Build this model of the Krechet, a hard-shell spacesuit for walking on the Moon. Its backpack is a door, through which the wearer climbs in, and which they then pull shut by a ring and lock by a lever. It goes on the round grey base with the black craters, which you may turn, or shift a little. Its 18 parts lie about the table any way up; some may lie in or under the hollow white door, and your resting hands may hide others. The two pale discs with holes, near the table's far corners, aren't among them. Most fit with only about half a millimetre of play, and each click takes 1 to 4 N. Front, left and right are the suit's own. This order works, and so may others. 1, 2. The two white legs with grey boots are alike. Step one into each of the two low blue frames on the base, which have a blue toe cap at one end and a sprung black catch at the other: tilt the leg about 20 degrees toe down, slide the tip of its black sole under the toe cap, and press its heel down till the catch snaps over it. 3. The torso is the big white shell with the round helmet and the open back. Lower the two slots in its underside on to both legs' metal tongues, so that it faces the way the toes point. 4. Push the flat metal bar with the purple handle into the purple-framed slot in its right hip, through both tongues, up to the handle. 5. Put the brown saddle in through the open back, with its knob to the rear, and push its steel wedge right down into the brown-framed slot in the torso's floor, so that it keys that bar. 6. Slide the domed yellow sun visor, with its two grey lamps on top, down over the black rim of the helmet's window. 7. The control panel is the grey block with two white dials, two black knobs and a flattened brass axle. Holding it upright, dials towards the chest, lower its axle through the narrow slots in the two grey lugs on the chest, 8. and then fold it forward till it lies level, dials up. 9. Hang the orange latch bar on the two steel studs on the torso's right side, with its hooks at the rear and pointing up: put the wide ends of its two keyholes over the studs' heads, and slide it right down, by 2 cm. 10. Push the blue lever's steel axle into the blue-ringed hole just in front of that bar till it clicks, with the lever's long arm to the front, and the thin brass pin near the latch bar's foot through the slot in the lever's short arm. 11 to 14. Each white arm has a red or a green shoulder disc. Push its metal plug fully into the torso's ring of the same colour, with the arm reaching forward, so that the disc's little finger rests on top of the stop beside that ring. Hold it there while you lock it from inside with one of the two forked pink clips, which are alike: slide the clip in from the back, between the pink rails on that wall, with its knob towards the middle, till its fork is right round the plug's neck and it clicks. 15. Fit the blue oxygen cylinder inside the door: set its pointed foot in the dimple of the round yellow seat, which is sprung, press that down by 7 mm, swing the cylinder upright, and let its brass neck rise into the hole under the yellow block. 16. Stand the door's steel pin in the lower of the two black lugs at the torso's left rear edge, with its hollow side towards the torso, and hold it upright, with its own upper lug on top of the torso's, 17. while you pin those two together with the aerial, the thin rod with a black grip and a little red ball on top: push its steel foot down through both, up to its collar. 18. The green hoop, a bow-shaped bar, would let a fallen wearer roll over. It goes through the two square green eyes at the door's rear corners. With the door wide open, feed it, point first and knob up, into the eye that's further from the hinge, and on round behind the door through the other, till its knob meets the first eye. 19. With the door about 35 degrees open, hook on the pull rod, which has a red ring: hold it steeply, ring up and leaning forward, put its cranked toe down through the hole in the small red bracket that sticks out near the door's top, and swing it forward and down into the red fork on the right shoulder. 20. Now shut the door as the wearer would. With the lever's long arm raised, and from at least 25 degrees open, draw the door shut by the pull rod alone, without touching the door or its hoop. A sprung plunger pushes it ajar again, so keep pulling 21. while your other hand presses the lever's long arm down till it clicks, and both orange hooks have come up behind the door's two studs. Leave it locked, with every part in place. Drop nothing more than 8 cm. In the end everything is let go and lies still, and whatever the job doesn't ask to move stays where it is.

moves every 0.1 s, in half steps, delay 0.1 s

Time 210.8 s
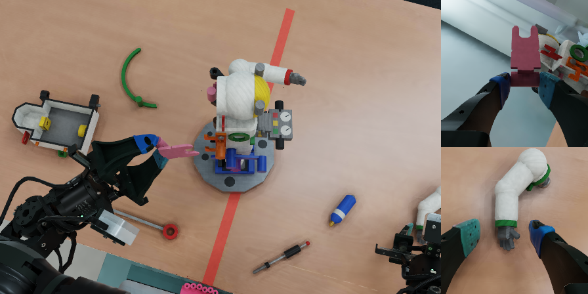C572 R593721285532565569595481475045e564645219 L481653303584472547541589479025e412648235

R514528527
R513520517
R507514510
R503506503500498500460
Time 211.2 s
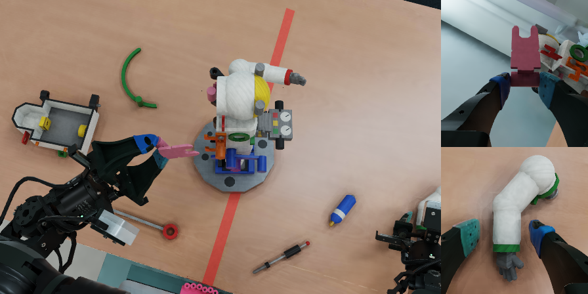C572 R595725291532565570595482474045e560650227 L481653303584472547541589479025e412648235

R500502500500498500460
R499502498499500498468
R499502498498500499474
R498502499498498501474
